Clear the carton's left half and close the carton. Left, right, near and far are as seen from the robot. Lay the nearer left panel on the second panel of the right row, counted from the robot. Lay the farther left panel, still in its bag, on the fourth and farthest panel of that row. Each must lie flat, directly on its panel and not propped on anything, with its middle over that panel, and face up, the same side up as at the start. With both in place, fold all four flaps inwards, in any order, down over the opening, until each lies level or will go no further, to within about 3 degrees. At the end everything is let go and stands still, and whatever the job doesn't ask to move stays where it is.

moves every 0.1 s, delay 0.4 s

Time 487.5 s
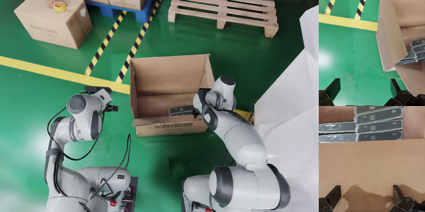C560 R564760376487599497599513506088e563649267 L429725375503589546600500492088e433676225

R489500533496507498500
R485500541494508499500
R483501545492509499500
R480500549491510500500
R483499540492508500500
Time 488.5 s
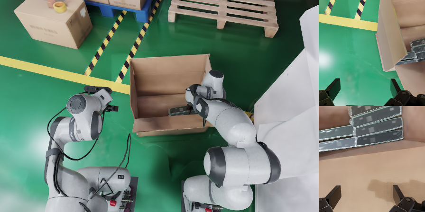C560 R557765388490599491599509493088e561649284 L429725375503589546600500492088e433676225

R481499542491510500500
R479498546490511501500
R483498539492509501500
R482502540492510501500
R480506541492511500500
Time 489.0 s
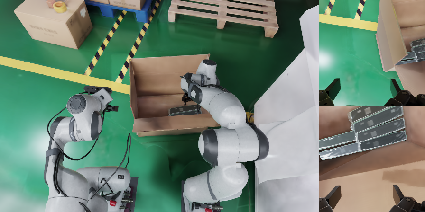C560 R551766401490598483598508483088e559653301 L429725375503589546600500492088e433676225

R477508544491513500500
R481506537492511500500
R480513536493512500486
R480519535494514500486
R478524535494517500488
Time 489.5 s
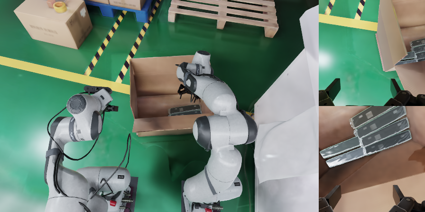C560 R545767414487596477596505471088e557659317 L429725375503589546600500492088e433676225

R482519528494514500500
R482523524495514499500
R482527522496515499500
R480532521497517499500
R484526518498514499500
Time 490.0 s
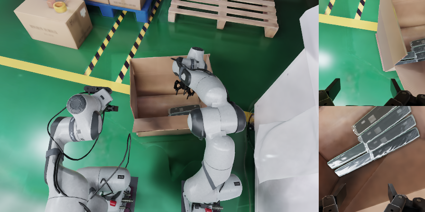C560 R538775425484595473590502456074e554669330 L429725375503589546600500492088e433676225

R485530517499515499500
R484533517500516499500
R483537517501518498500
R486530514501515499500
R484532510500515498500
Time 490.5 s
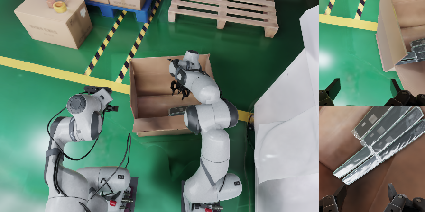C560 R532786431482594472582498442074e552678339 L429725375503589546600500492088e433676225

R482533507500517498500
R479536506499519497500
R484528504499515497500
R482530499499515497500
R480530497499516496500
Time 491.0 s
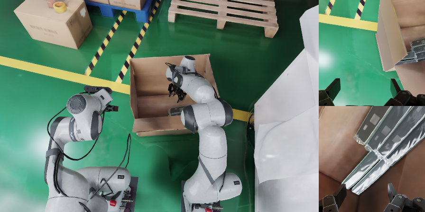C560 R527800435479595475570497429074e550684343 L429725375503589546600500492088e433676225

R477533494499518495500
R482526494499514496500
R480526491499515496500
R479526490498516496500
R476529487498518495500
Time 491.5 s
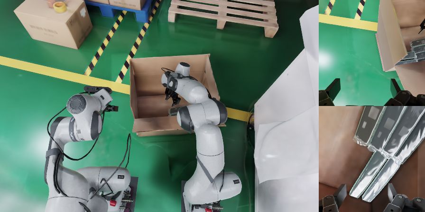C560 R520813435478595478556494417074e546689346 L429725375503589546600500492088e433676225

R481523489498514496500
R479525488498514495500
R478527488498516495500
R477528487498517495500
R481524489499514496500
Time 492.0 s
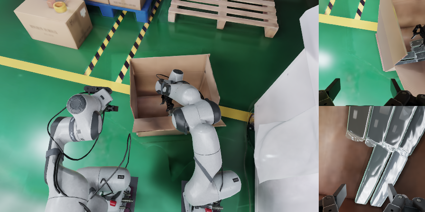C560 R511824431480596479540489409074e541692346 L429725375503589546600500492088e433676225

R483522490499513496500
R486518492499512496500
R488515494499511497500
R490512495499510497500
R491510496500508498500
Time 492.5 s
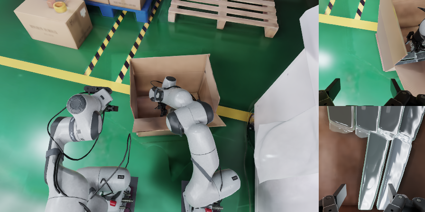C560 R502835426482596480525485404074e534697347 L429725375503589546600500492088e433676225

R493507498500507498500
R494506498500507498500
R495505499500506499500
R495505499500506499500
R494505499500506499500
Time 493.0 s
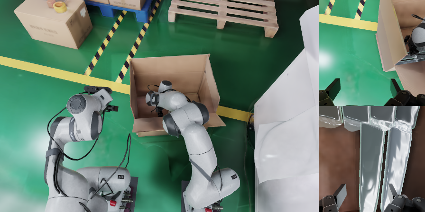C560 R498841423484597480514482403074e530700347 L429725375503589546600500492088e433676225

R496504500500505499500
R497502501500504499500
R498500502
R499498503
R499498503
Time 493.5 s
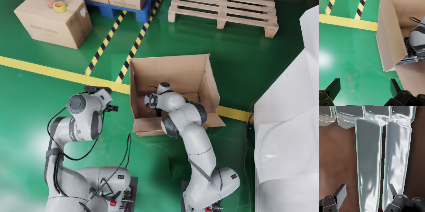C560 R496844421484597480509482402074e529701347 L429725375503589546600500492088e433676225

R499498503
R499498503
R499498502
R499499501
hold
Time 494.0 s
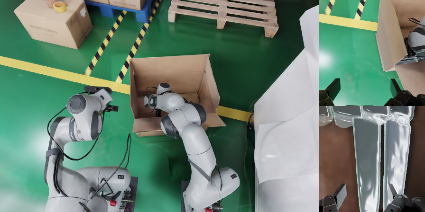C560 R495845421484597480507481402074e528702346 L429725375503589546600500492088e433676225

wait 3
R497512497501500504500
R493524495501501507500
R492534493502500509500
R493541491501500510500
R496538493501499508500
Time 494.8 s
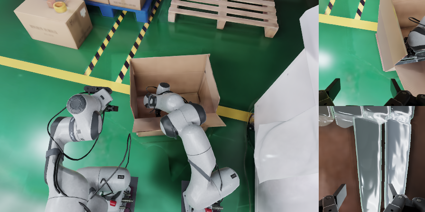C560 R495844422484597481506482402074e528702346 L429725375503589546600500492088e433676225

R497533496501499506500
R497525501501498504500
R495520504501498504500
R494512505501498503500
R495507504501498503500
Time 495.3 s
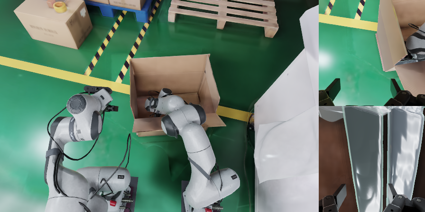C560 R493856419477596482505483402074e529708349 L429725375503589546600500492088e433676225

R496503504501499503500
R496500503501499503500
R496500502501499503460
R497500501500498503460
R498500501500499502460
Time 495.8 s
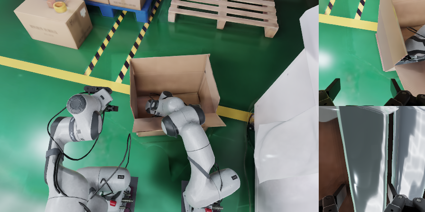C560 R493862419476596483505483402074e530713351 L429725375503589546600500492088e433676225

R499501501500499502460
R500502499500499501460
R499501499500499500460
R500502499500499500460
R499502499
